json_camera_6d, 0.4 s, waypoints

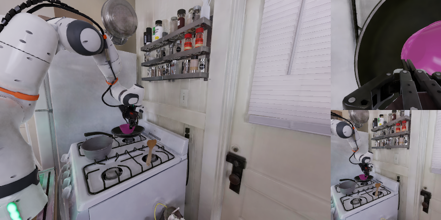R -269 136 960, -29 87 41, -55 -50 67, 4. Camera 442, 3 -98 -18
{"arm": {"position": [-0.269, 0.136, 0.960], "rotation": [-0.785, 0.035, -0.619, -0.550, -0.499, 0.670], "gripper": 0.004}}

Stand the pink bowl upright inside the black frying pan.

{"arm": {"position": [-0.267, 0.133, 0.967], "rotation": [-0.784, 0.036, -0.619, -0.551, -0.500, 0.668], "gripper": 0.000}}
